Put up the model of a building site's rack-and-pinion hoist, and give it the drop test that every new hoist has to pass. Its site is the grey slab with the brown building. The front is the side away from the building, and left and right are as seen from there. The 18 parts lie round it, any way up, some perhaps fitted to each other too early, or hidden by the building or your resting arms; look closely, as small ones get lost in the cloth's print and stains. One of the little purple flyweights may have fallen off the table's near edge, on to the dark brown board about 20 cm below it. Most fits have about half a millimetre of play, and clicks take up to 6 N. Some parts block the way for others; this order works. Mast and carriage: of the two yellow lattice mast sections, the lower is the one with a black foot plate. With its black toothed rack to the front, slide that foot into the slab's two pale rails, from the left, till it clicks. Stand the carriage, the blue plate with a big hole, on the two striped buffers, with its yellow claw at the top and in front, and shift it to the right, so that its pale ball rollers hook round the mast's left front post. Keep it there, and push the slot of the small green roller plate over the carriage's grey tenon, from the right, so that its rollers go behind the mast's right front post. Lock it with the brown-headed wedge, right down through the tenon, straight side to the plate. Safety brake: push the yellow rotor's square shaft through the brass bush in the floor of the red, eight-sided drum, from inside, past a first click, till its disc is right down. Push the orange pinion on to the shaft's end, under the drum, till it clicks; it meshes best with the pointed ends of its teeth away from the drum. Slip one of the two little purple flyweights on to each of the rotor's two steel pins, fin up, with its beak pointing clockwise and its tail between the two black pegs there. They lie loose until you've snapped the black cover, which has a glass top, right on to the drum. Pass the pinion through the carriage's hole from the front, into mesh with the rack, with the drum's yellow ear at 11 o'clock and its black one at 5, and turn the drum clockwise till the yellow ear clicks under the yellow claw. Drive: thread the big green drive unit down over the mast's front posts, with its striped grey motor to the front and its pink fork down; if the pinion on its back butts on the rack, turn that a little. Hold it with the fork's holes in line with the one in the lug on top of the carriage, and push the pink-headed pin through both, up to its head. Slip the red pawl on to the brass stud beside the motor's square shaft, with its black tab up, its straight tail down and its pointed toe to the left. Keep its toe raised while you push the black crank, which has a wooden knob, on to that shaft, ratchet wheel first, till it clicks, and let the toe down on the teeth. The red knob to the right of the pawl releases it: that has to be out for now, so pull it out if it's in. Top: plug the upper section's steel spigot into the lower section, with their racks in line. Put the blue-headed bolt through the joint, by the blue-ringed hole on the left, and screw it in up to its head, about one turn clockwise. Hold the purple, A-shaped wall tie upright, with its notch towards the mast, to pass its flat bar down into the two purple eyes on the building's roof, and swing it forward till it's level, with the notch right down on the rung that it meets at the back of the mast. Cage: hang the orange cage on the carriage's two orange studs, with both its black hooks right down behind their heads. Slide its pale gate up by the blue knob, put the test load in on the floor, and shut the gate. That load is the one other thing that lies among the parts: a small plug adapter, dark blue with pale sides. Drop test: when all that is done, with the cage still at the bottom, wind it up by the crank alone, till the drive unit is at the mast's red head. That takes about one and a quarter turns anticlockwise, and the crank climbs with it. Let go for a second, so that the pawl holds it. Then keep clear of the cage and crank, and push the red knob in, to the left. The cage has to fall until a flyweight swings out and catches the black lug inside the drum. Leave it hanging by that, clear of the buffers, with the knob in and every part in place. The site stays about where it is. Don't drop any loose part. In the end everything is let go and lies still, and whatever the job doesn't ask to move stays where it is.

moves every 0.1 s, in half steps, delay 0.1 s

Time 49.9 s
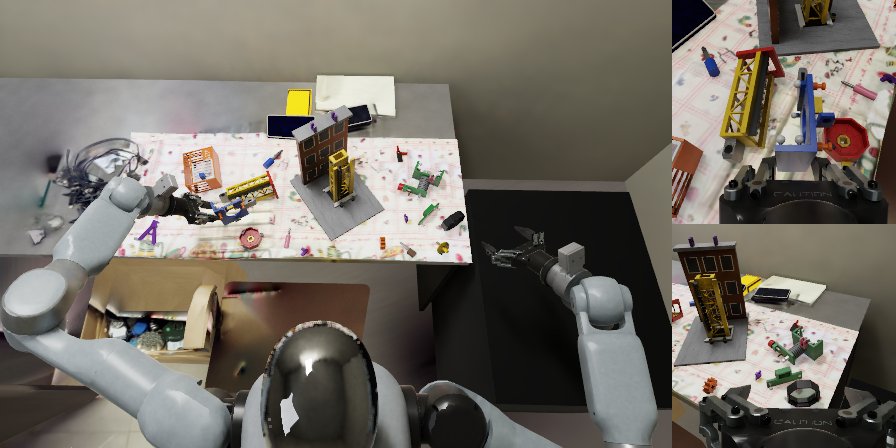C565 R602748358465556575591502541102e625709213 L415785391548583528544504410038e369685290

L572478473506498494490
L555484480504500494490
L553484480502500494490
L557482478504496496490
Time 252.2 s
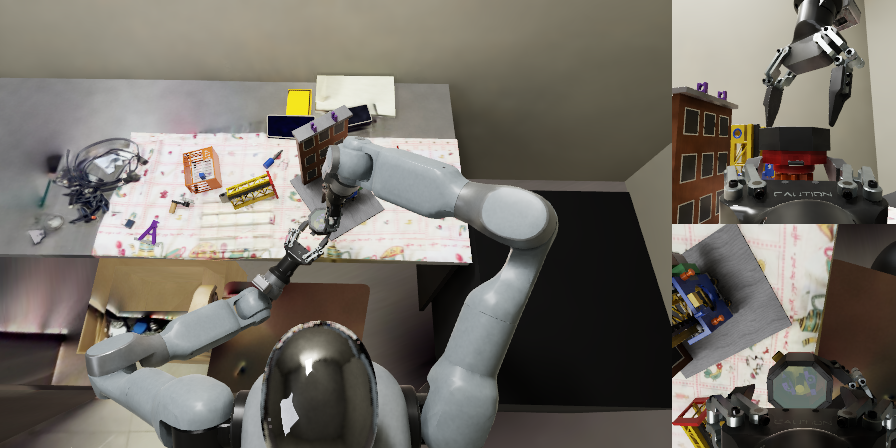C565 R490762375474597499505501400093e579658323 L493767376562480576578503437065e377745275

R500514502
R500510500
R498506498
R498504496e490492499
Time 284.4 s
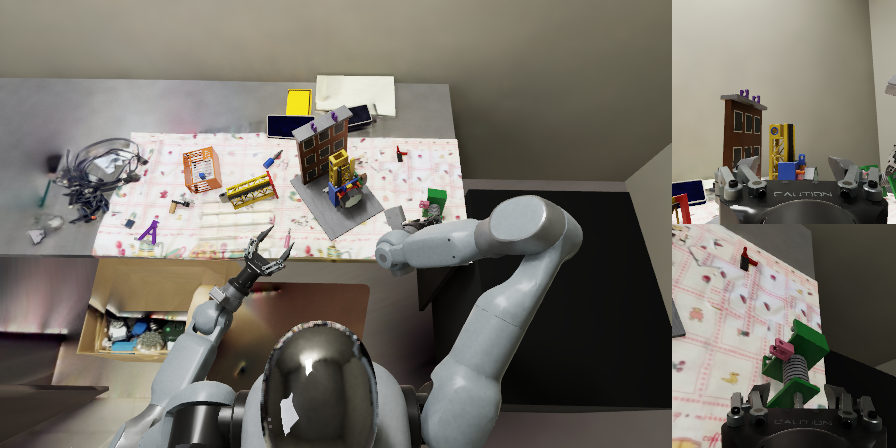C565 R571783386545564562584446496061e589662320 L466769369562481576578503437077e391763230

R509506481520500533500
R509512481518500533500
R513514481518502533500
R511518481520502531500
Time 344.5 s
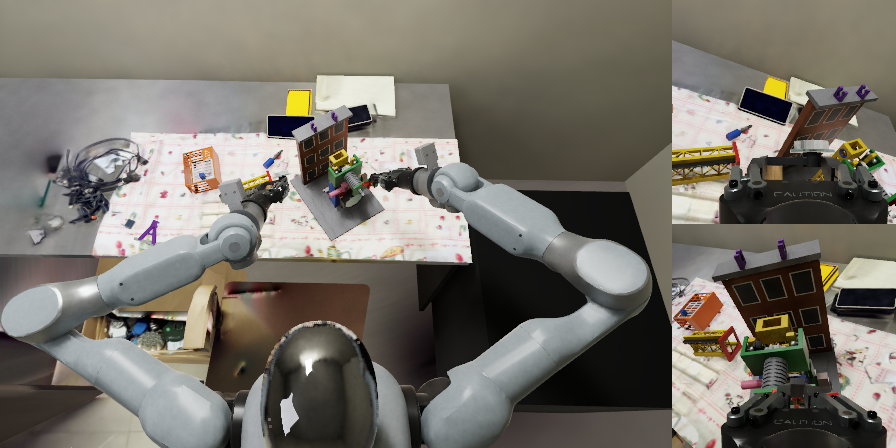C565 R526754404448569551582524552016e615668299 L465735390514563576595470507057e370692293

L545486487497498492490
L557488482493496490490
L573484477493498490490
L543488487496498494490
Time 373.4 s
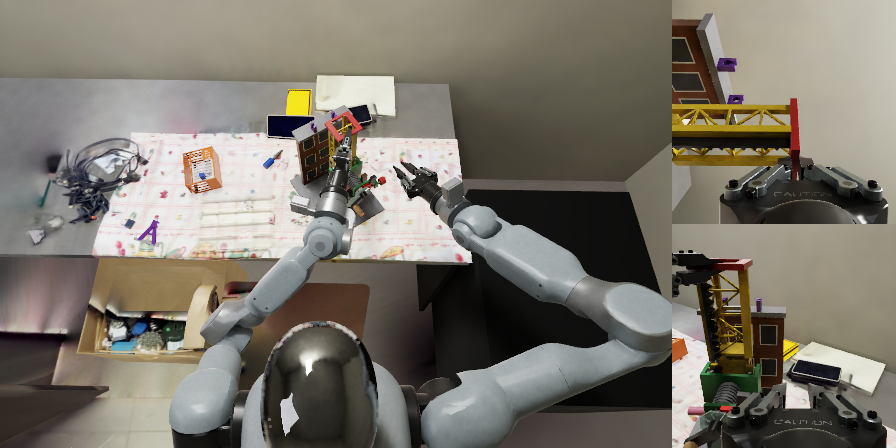C565 R542745408453535581586498551024e627678283 L510715416523502597503400501008e434768299

L502514500
L502514500
L502514500
L502516500
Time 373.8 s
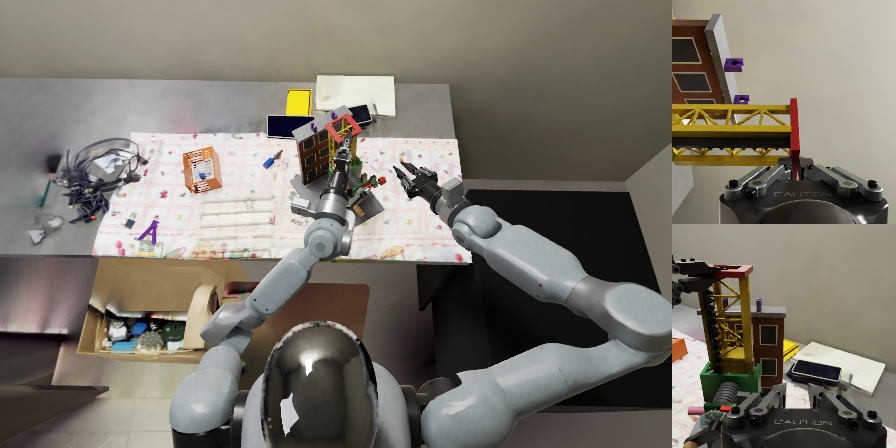C565 R542745408453535581586498551024e627678283 L510717416523502597503400501008e434768297

L502514500
L502506500
L502504500
L502504498
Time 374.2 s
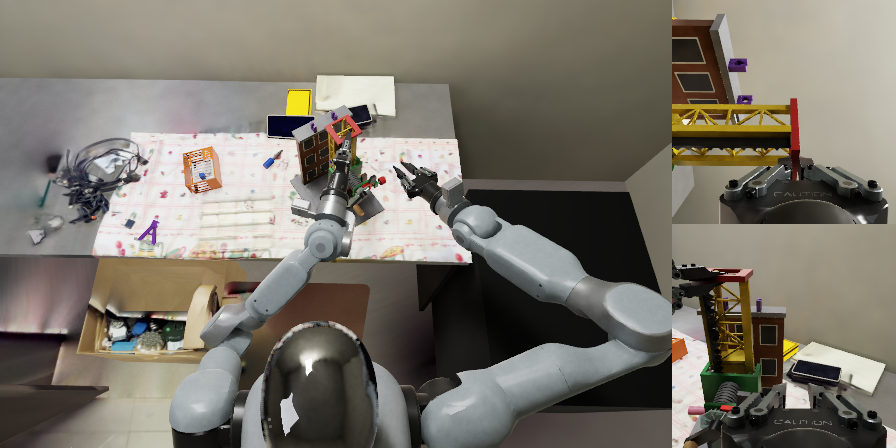C565 R542745408453535581586498551024e627678283 L510719416523501597503400501008e434769297

L502504498
L502504500
L502504500
L502504500
L502504500
L502504500
L502504498
L502504500
hold
hold
L500502500498500500514
L500500500500500500512
L500500500500500500509
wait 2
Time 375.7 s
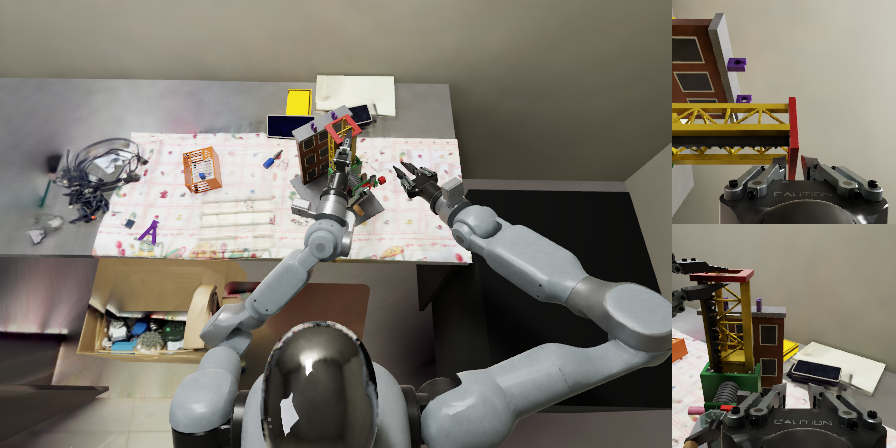C565 R542745408453535581586498551024e627678283 L510718416523501597503400501018e434769297

hold
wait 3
L494500470500500500525
L488500441500500500525
L474510438505504508517
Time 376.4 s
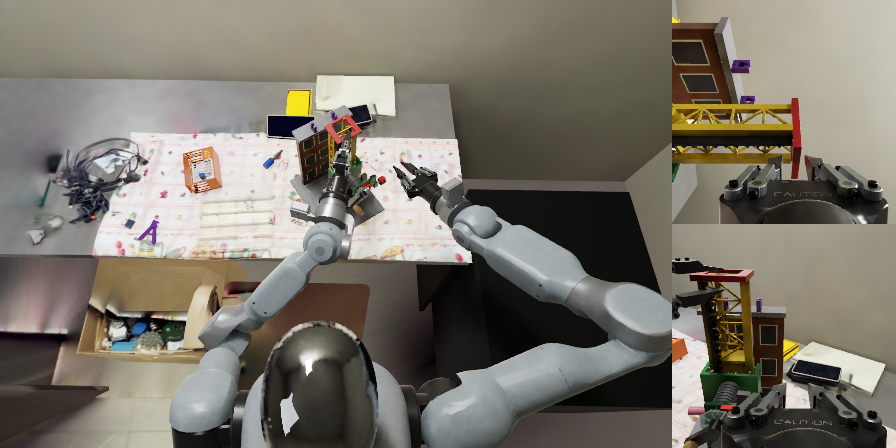C565 R542745408453535581586498551024e627678283 L509720413523502597504400502032e431770295

L461522450507508516505
L462526468503506514500e453514451
L462524476505506516500e455510451
L451530481507508522500
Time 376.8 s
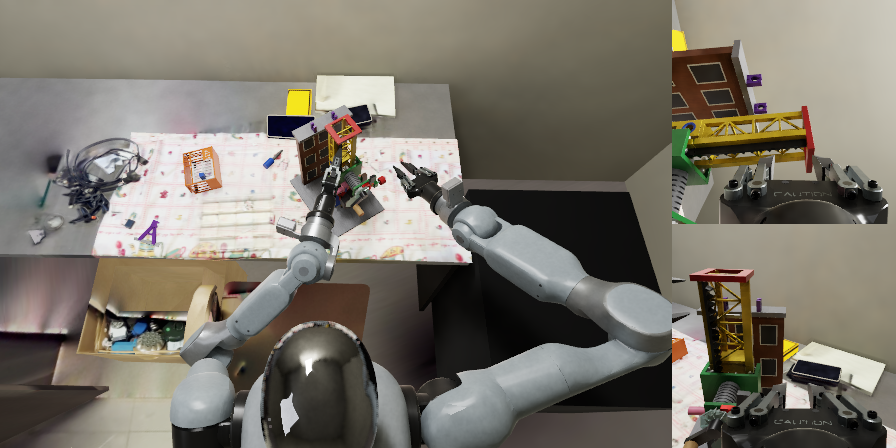C565 R542745408453535581586498551024e627678283 L503725404528502596514401498043e420772285

L443538484506508524500
L445536486506508524500
L445538488508508526500
L447536491506508524500
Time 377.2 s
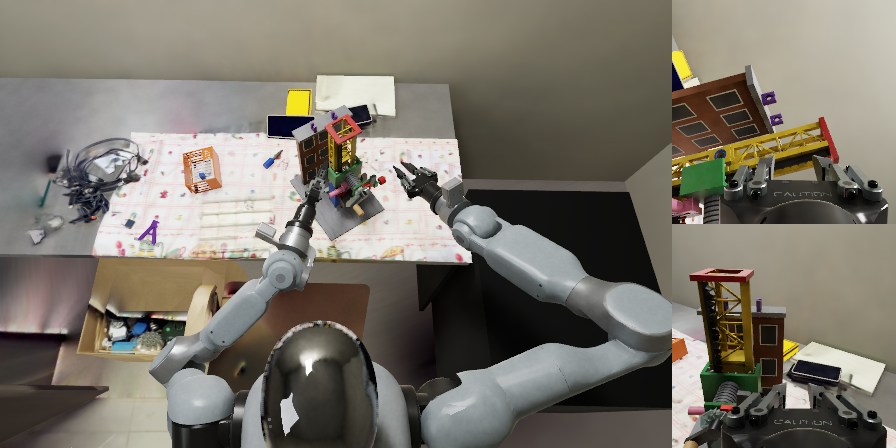C565 R542745408453535581586498551024e627678283 L492733400534503594531405493043e404769276

L450536497506508524500
L446536500508510526500
L448540501505508522500
L444540508506506524500
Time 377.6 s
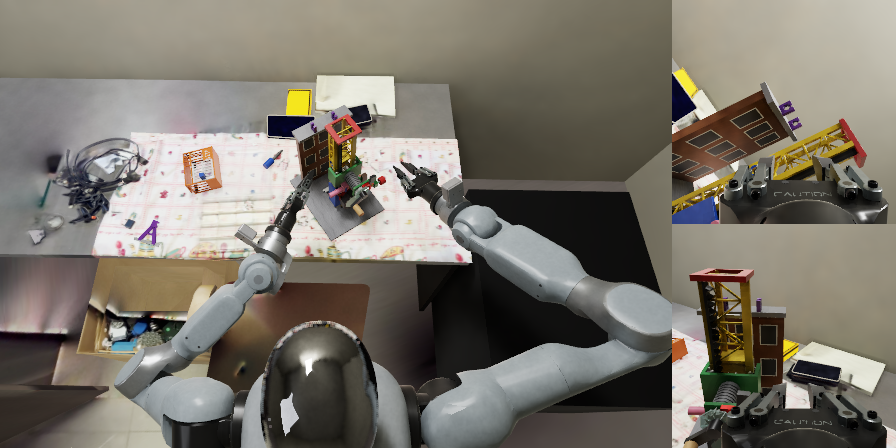C565 R542745408453535581586498551024e627678283 L482741399540505592546412485043e390761269

L447542510506510526500
L447538514506508524500
L447540518506506524500
L447544520506508526500
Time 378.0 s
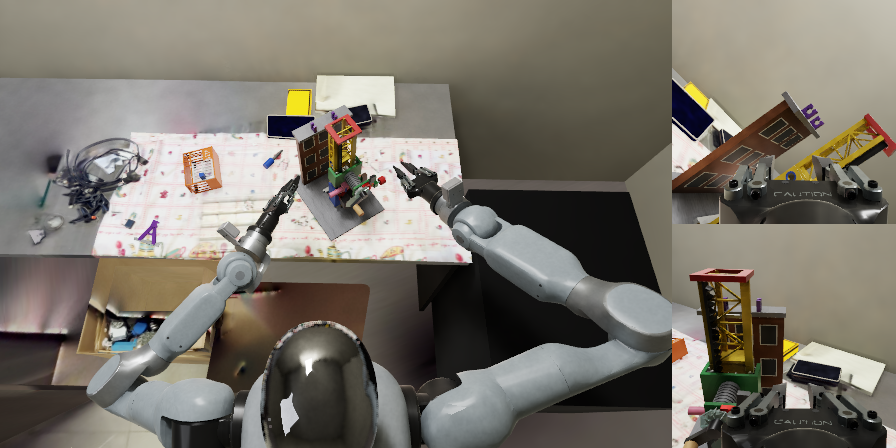C565 R542745408453535581586498551024e627678283 L473749401545509589559422478043e380753265

L449540519504506524500
L451540523506508524500
L454542525508510526500
L450544527504506524500
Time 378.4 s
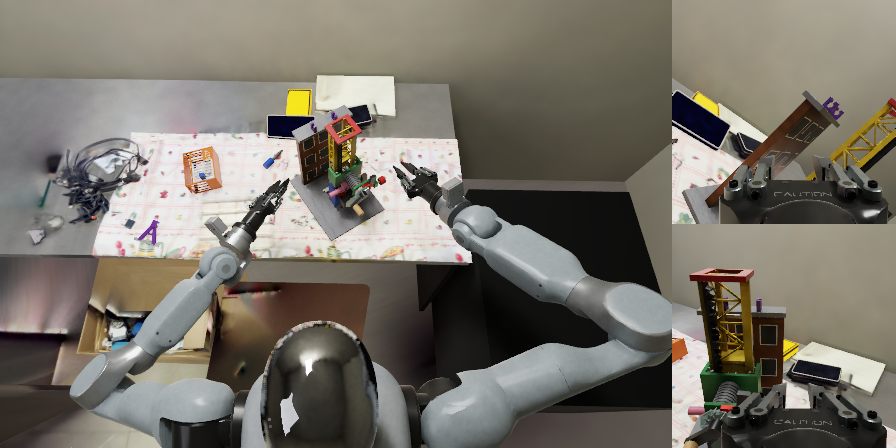C565 R542745408453535581586498551024e627678283 L464757405549513586570435470043e375747265

L458544529504508524500
L458544535506510526500
L454546535506506524500
L456546537506506524500
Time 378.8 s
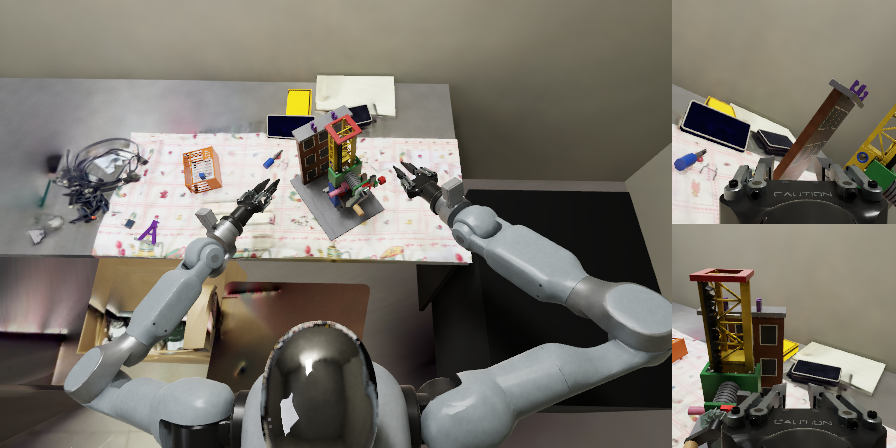C565 R542745408453535581586498551024e627678283 L455765411552519584578450463043e374744268

L460552539506508526500
L461548541506508524500
L465552540504508524500
L467552544504508524500
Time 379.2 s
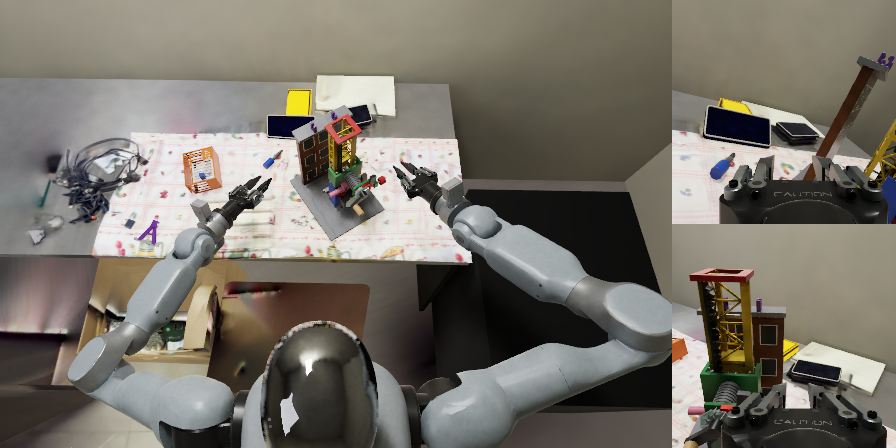C565 R542745408453535581586498551024e627678283 L448775418553524581583466456043e375743273

L469554546506508524500
L478534528503504514500
L480536527501504512500
L483544539503508520500
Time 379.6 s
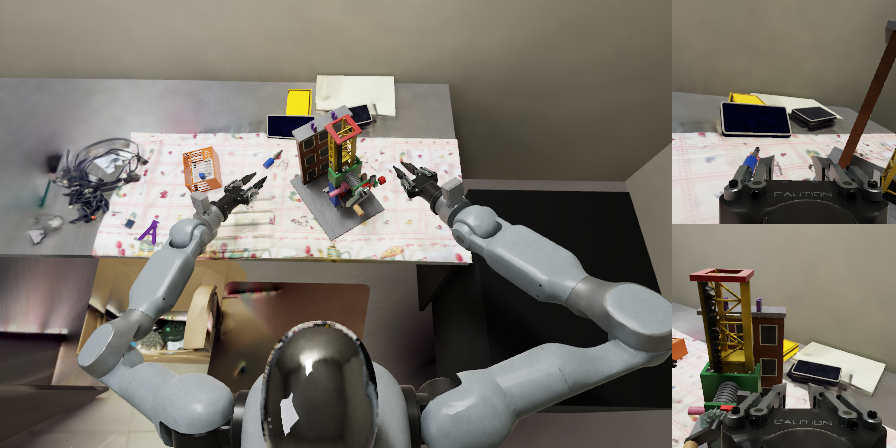C565 R542745408453535581586498551024e627678283 L443784425553530579584479451043e379743281

L477550548505506522500
L480538531503504514500
L484534525501504512500
L488530527503504512500
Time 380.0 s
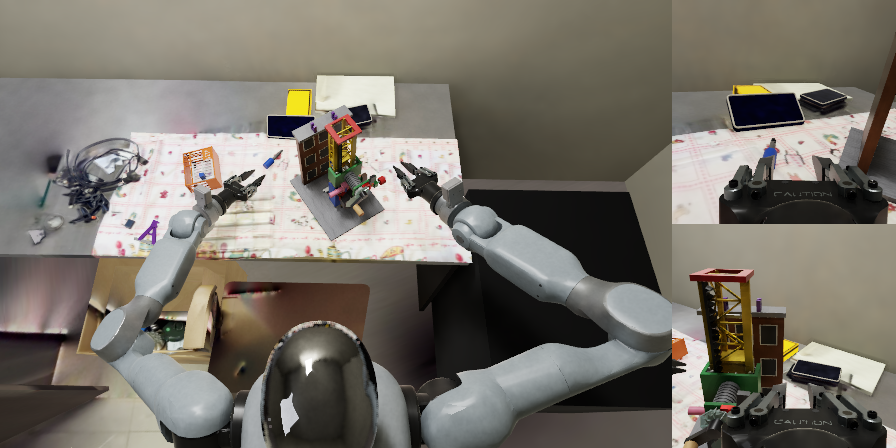C565 R542745408453535581586498551024e627678283 L440792433553534577584491446043e383744289

L494528526503504510500
L493526518501502510500
L493518516503502508500
L497514512502502506500
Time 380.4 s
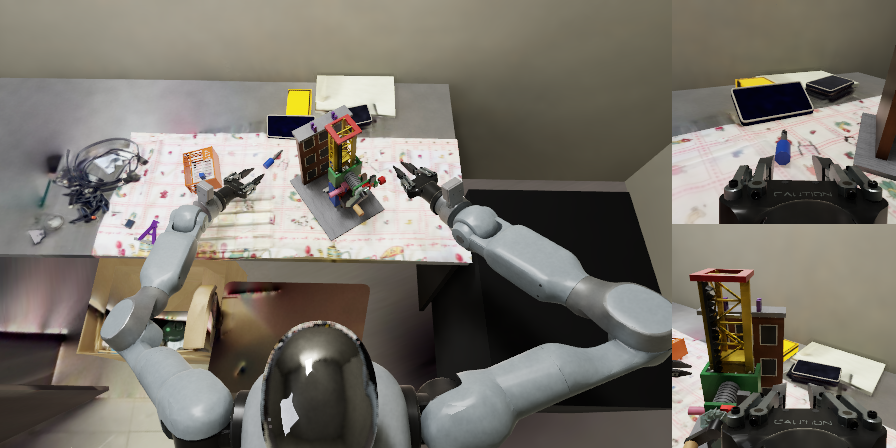C565 R542745408453535581586498551024e627678283 L438797437553537577583498444043e387744294

L497514510
L497510510500502504500
L499510510502504506500
L499510510502502506500
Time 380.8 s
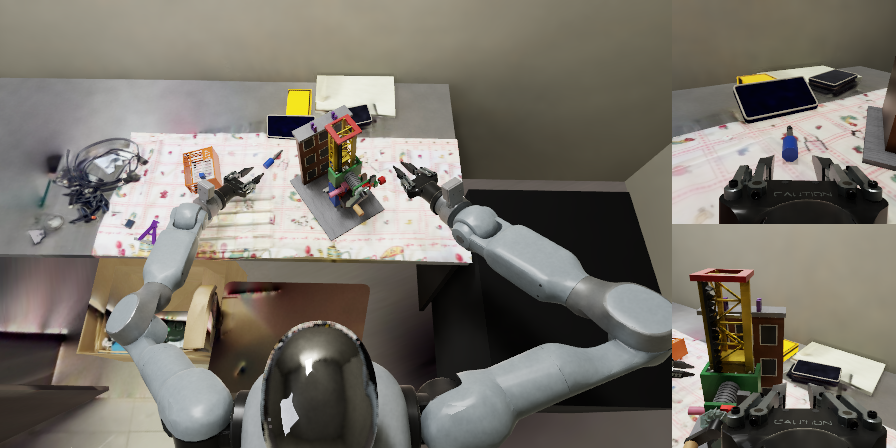C565 R542745408453535581586498551024e627678283 L438799439552538577582501443043e389744297

L498510506
L500504504
hold
L504500500
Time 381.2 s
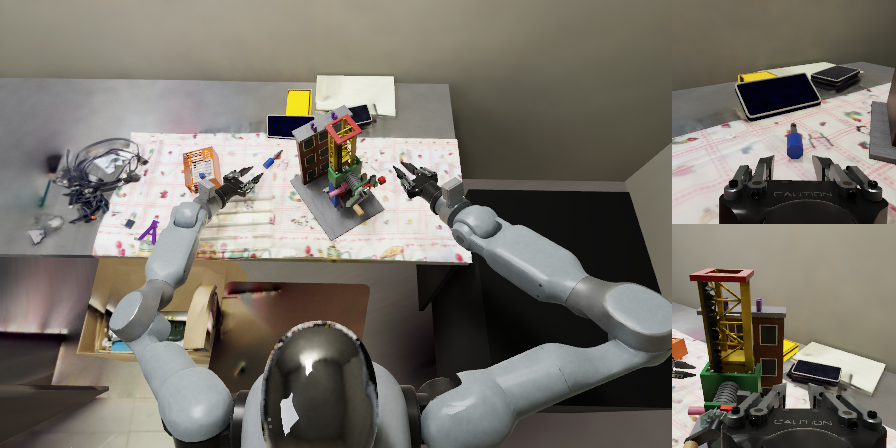C565 R542745408453535581586498551024e627678283 L437801441552538577582503443043e391744299

L504498500
L504498500
L504500500
L504500500
L504498500
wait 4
L513506511500502500500
L522512523
L522514525500502500500
L509514515
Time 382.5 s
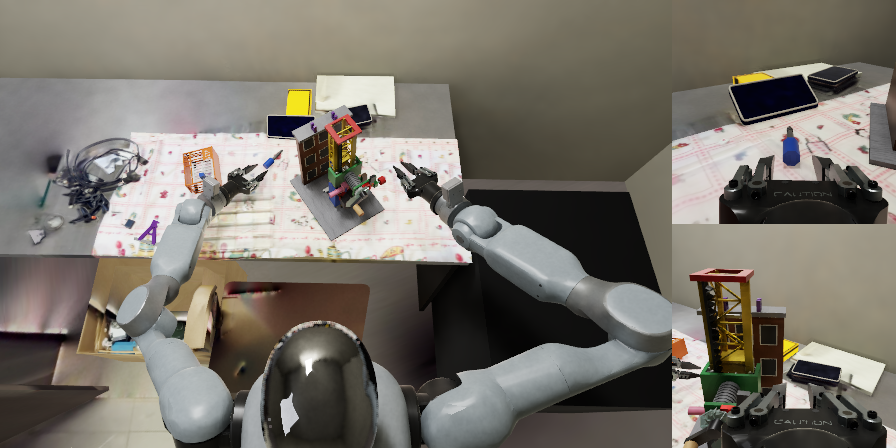C565 R542745408453535581586498551024e627678283 L441802443553538576581503442043e394744302

L503512514
L505510512
L509506511
L505508512
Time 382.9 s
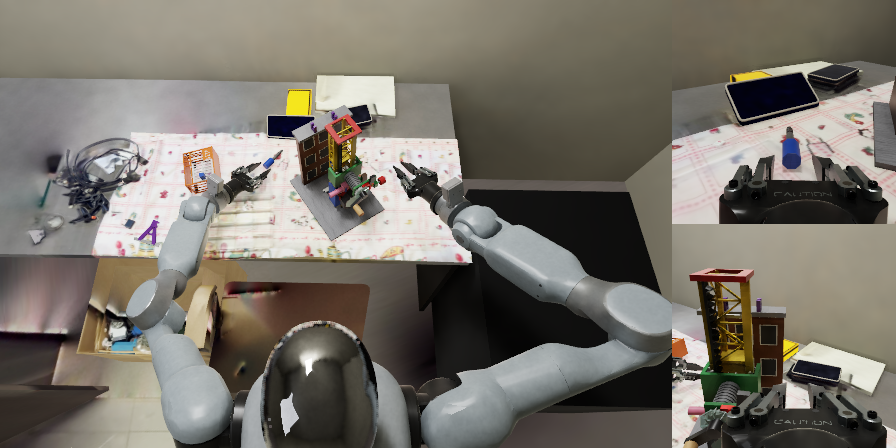C565 R542745408453535581586498551024e627678283 L443803446553538576581503442043e398744305

L505508512
L507508512
L503506508
L500504502
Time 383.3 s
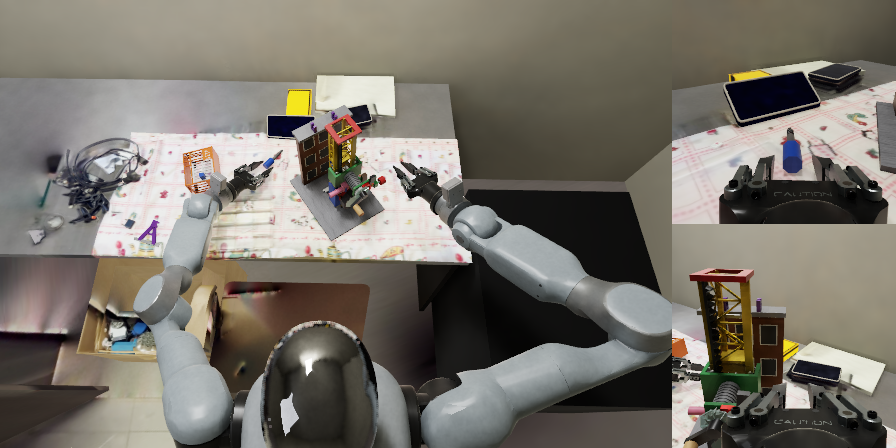C565 R542745408453535581586498551024e627678283 L444804448553538576581503442043e402744308

L498502500
hold
hold
L498502500500500500460
L498502500500500500460
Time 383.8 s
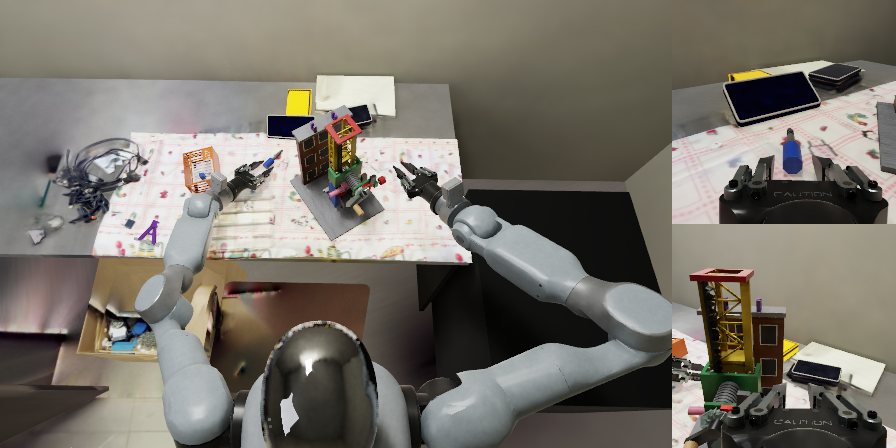C565 R542745408453535581586498551024e627678283 L444805449553538576581503442037e402744308

L498502500500500500469
L500500500500500500481
L500500500500500500481
L500500500500500500481
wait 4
R504518524502492502500 L500482496
R507534548504486504500 L500464494
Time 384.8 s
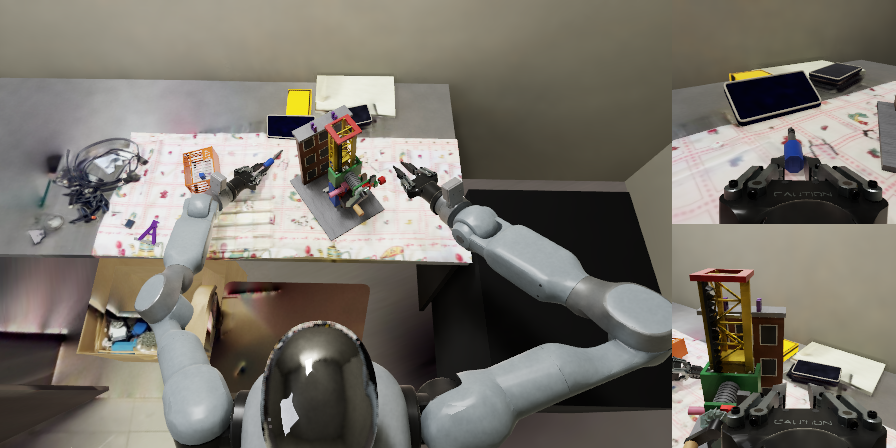C565 R542745409451535580585498553024e626678284 L444804448553538576581503442021e401744308

R518542557504490500500 L500456494
R516540553504490500500 L497448482
R512538553504488502500 L492440468
R516540555504490502500 L490434463
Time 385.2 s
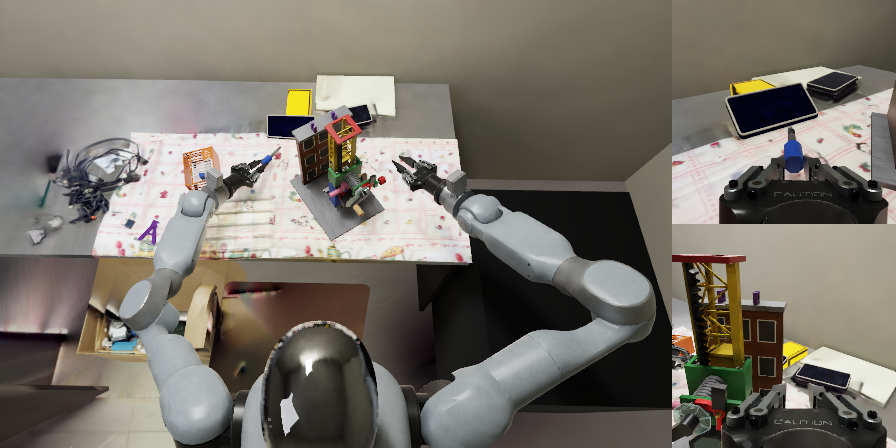C565 R543752418443531576579498561024e622680294 L442796446553539576581503442021e394742303

R513526539504494502500 L500452476
R509512517 L502454474
R500502504 L496446466
R496498500 L488432463
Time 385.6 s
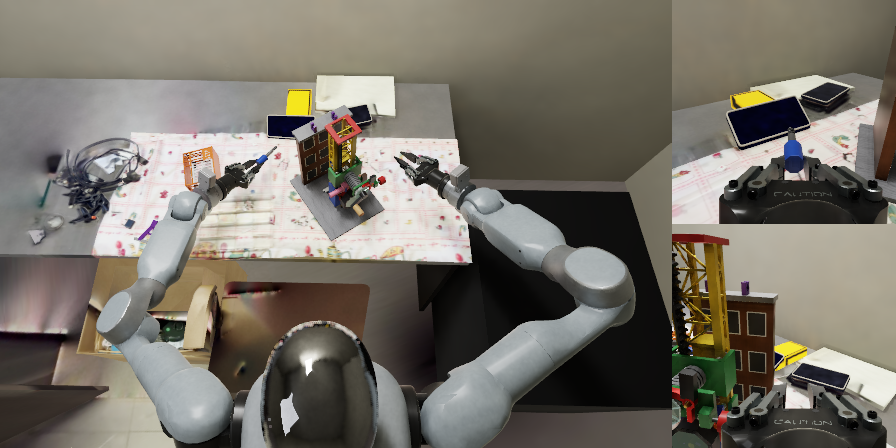C565 R545757424440529574577498564024e619683300 L441786439553539575581503442021e385739296

R496498500 L498452476
R496498500 L500456474
R496498500 L496448464
L488432463500500498490
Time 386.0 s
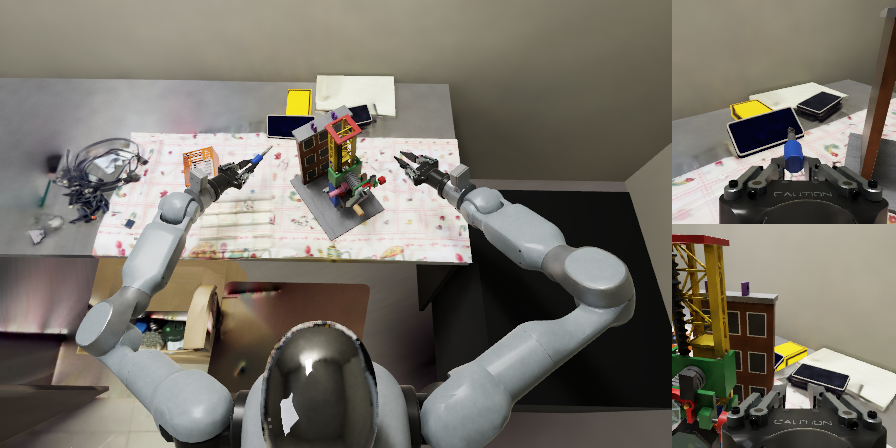C565 R545757424440529574577498564024e619683300 L439776433553539575581503442021e378735290

L496454476
L500458474498502494490
L498448464493504492490
L490432463493504492490
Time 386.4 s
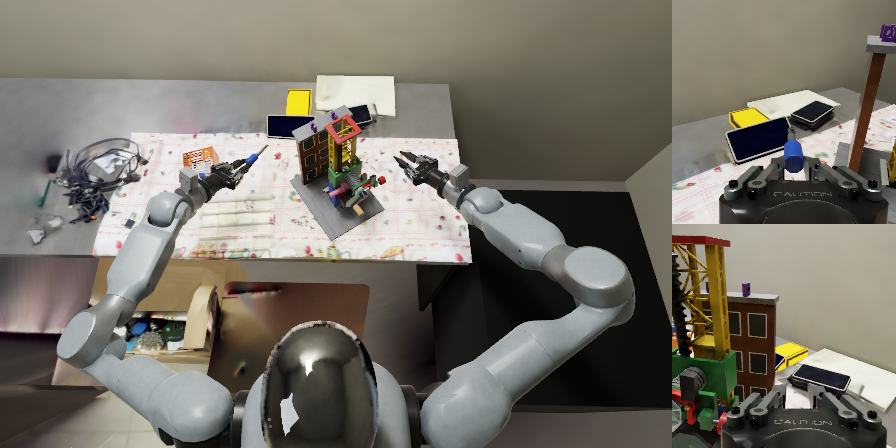C565 R545757424439529574577498564024e618683300 L437767427555539574581499441021e373731284

L496450476498502494490
L500454474493502490490
L502448464485504483490
L496434464487506483490
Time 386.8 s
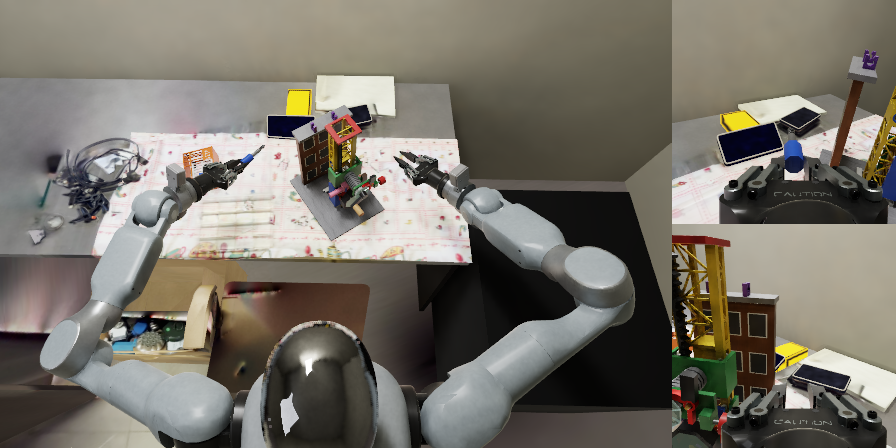C565 R545757424439529574577498564024e618683300 L437757420559540570579490440021e369726280

L502434464483506479490
L507438459476506474490
L514448467478508471490e490470499
L518462475478508471490e494472506
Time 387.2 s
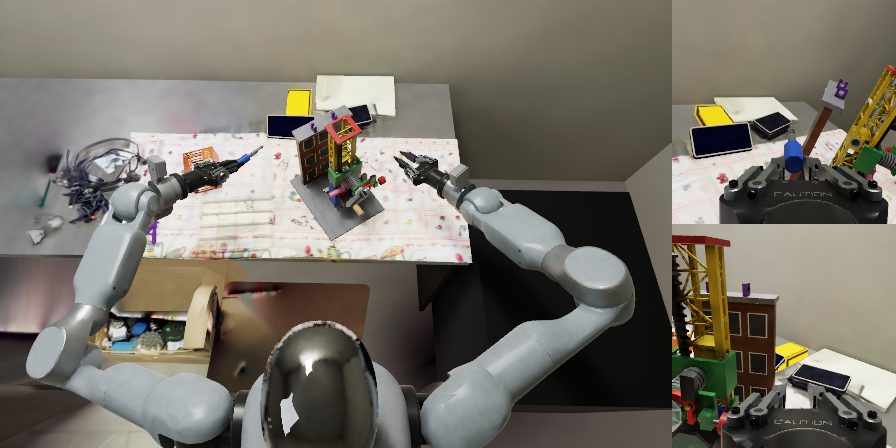C565 R545757424439529574577498564024e618683300 L438744412569539561572467439021e366722277

L523490480474508474490
L527500488474508474490
L538508495474508474490
L540514499476506474490e512490531
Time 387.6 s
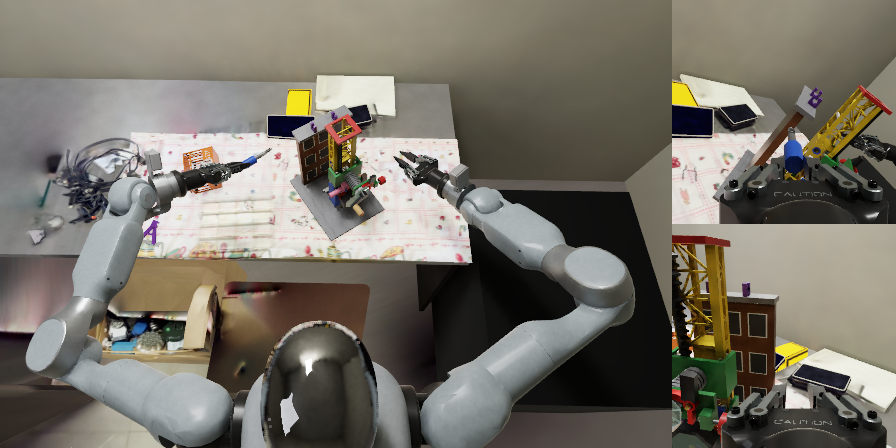C565 R545757424439529574577498564024e618683300 L444741408580534549559443443021e367719281

L544522501476506472490e512482537
L546532503474508474490
L552540505474508474490
L555540506474508474490
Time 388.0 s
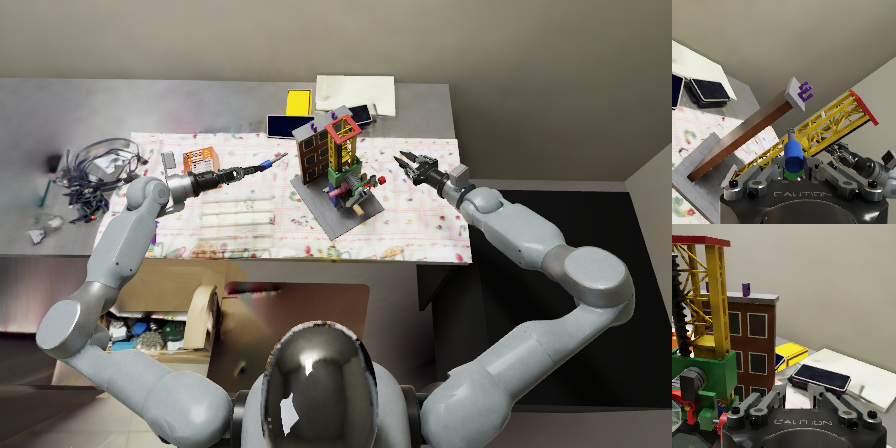C565 R545757424439529574577498564024e618683300 L454745407589524539542423452021e371718289

L556542504476506478490e529496548
L554540504481504481490
L550534503485504485490
L544526501491502493490
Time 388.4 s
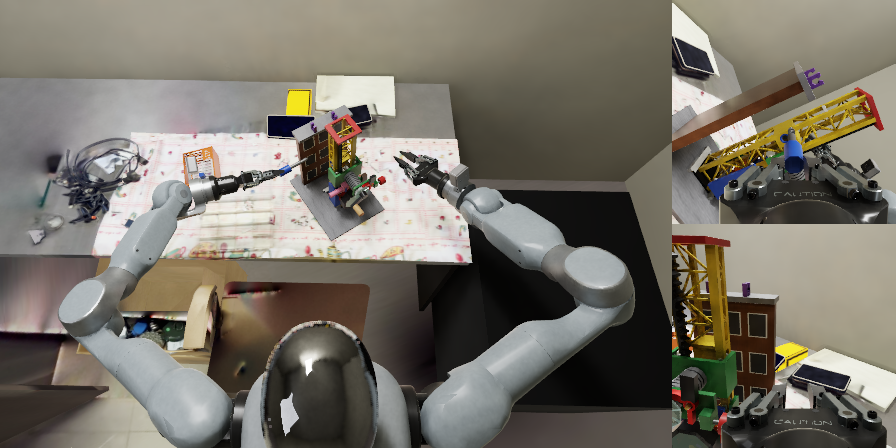C565 R545757424439529574577498564024e618683300 L467753408594515532527411464021e376719298

L536518498
L530512496e505482514
L528510494e505476516
L524508494
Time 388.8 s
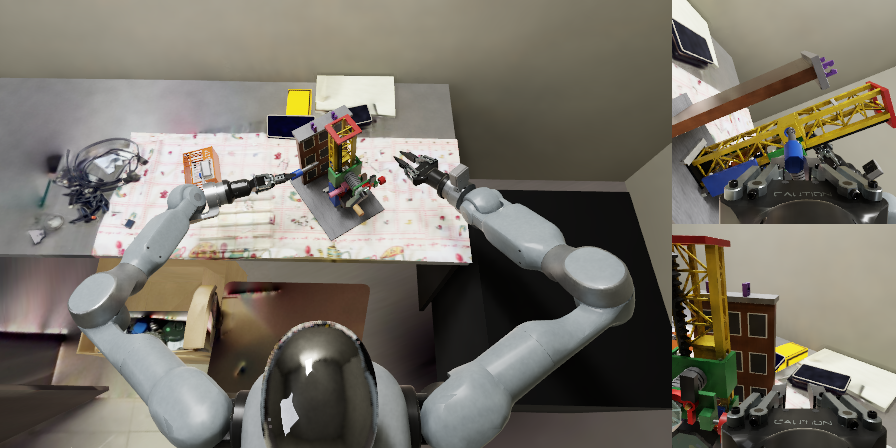C565 R545757424439529574577498564024e618683300 L473757408594514531525409466021e379719301

L518508497
L516504499
L514506499e505484512
L516506497e505480514
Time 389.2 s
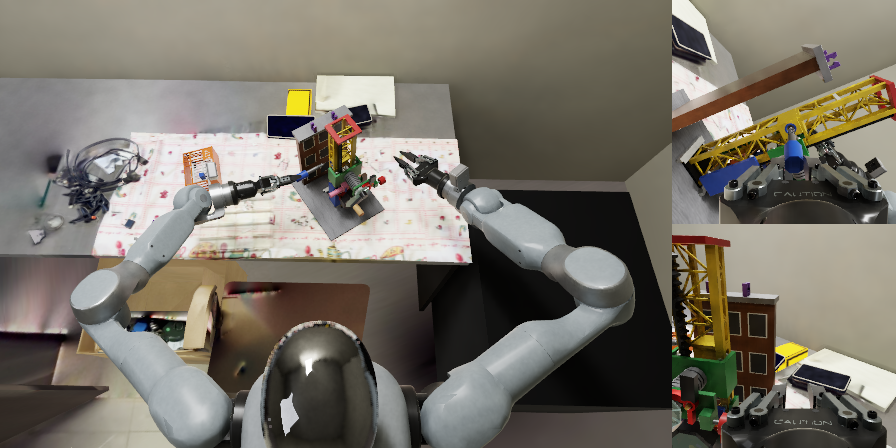C565 R545757424439529574577498564024e618683300 L477758407594514531525409466021e379718302

L516504497
L512502497
L504498500
hold
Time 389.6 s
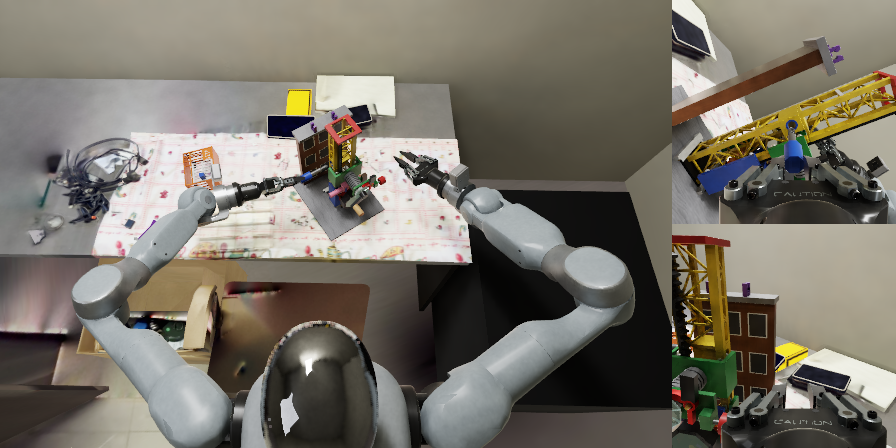C565 R545757424439529574577498564024e618683300 L479759407594514531525409466021e380716304

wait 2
L502498502
hold
L509498507
L517498511
L519498513e513484521
L513496513e513478521
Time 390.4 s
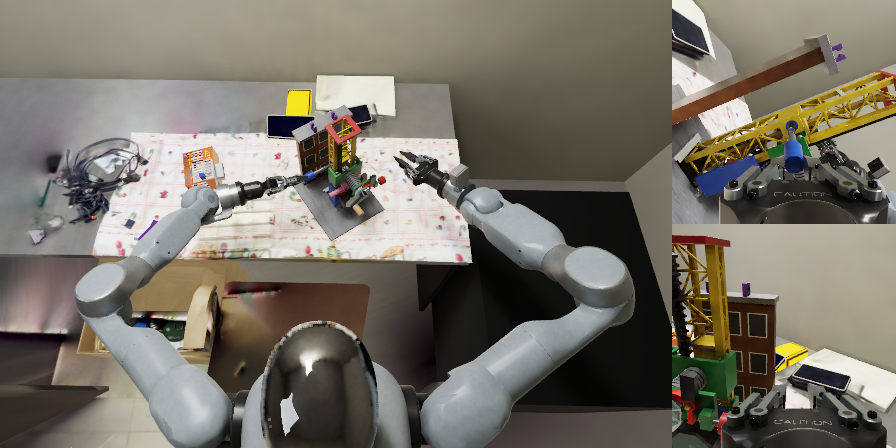C565 R545757424439529574577498564024e618683300 L482759408594514531524409466021e381716305

L509500509
L509504507
L511500509
L513500509
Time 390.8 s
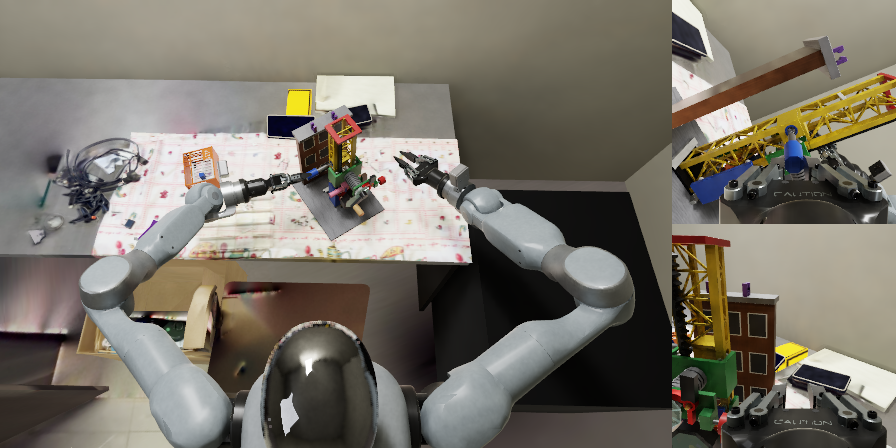C565 R545757424439529574577498564024e618683300 L484759409594514531524409466021e383713308

L506500506e509484513
L502500504e505484510
hold
hold
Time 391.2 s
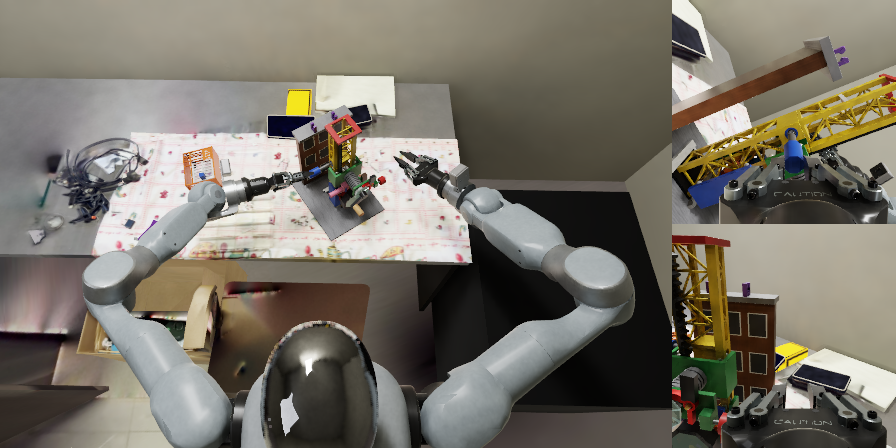C565 R545757424439529574577498564024e618683300 L485759410594514531525409466021e385712310

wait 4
L510500505
L519500511
L515500509
L511500509
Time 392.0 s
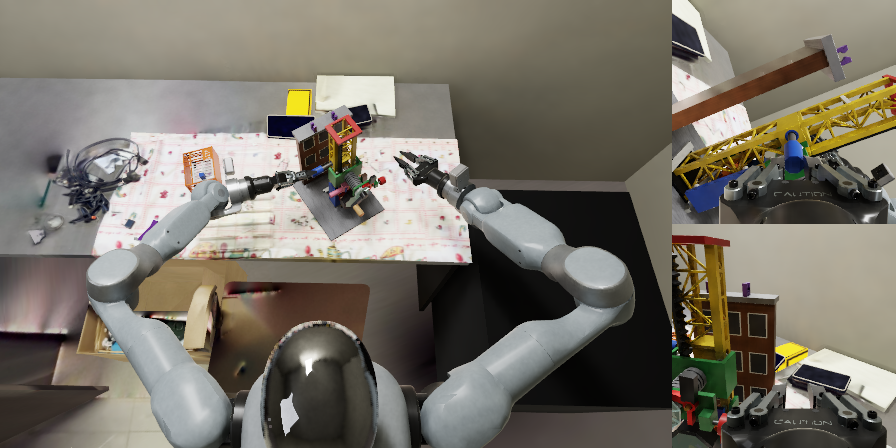C565 R545757424439529574577498564024e618683300 L488759412594514530524409466021e386712312

L511500509
L515498509e513486515
L511500507e511482513
L511500507
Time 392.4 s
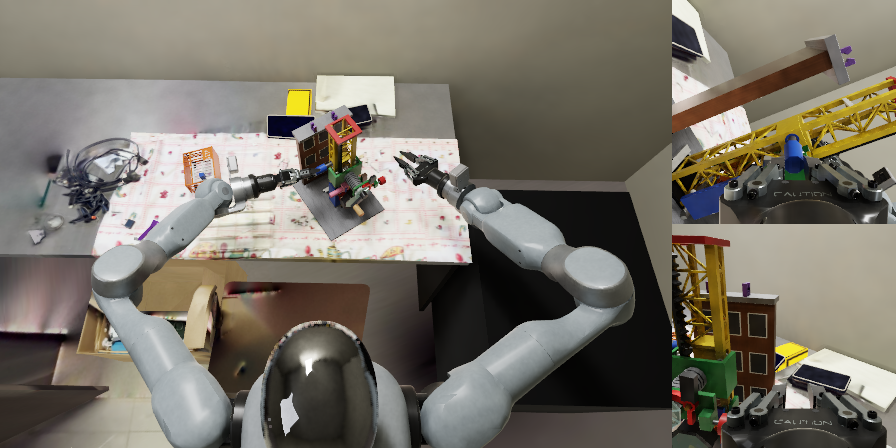C565 R545757424439529574577498564024e618683300 L490759413594514531524409466021e388711314

L511500507
L509500507
L502500504
hold
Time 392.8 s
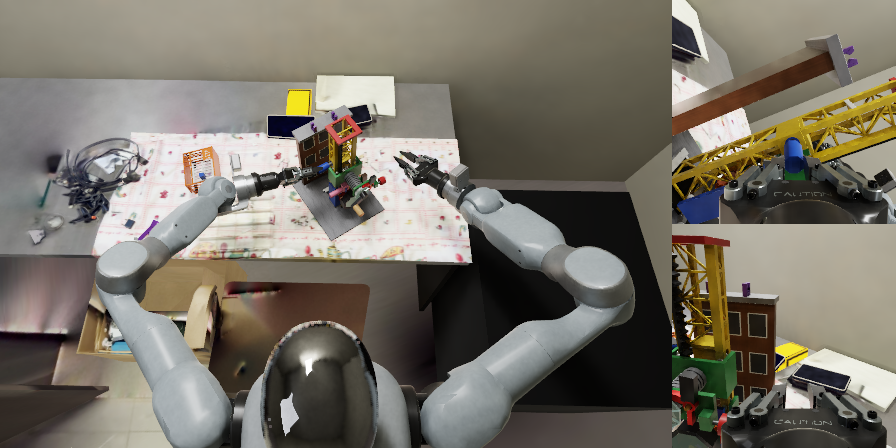C565 R545757424439529574577498564024e618683300 L492759414594514531524409466021e390711315

hold
hold
L500500502521498513490
L502500502542498525490
L502498498546500531490
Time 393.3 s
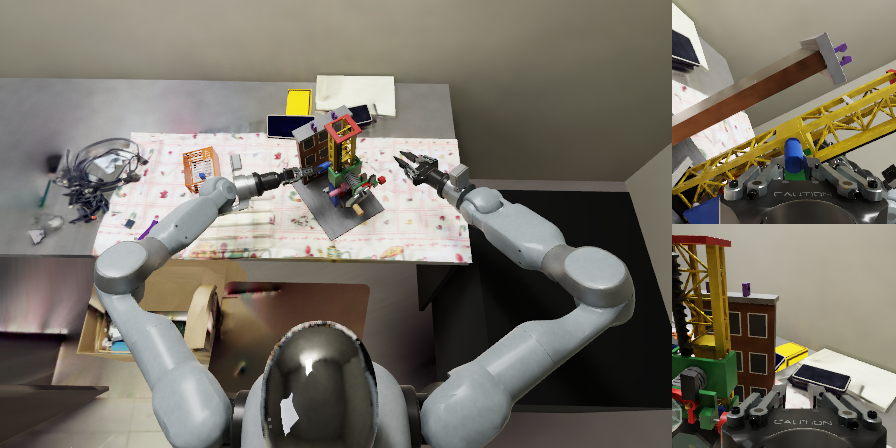C565 R545757424439529574577498564024e618683300 L492759415593516533530415456021e389709315

L502498496546500531490
L502498498546502531490
L502498496546502531490
L500498498548500529490
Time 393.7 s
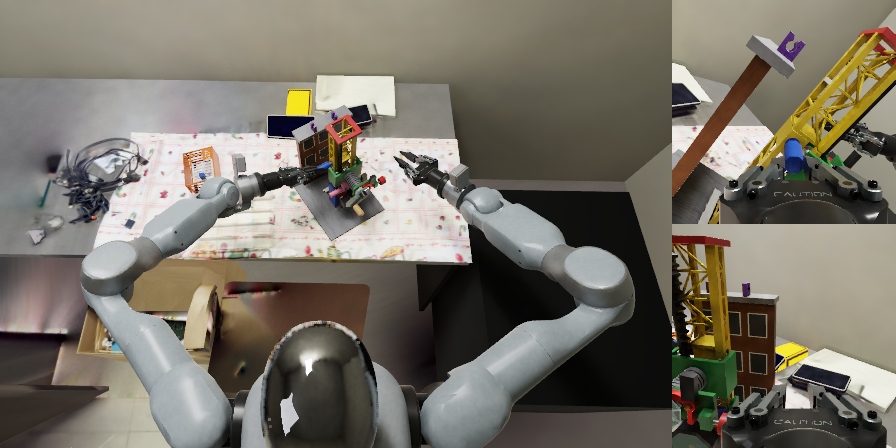C565 R545757424439529574577498564024e618683300 L492759415588525540547445431021e386704313

L502500496548500529490
L502498498546500531490
L502498498546500531490
L502498496546500529490e489492491
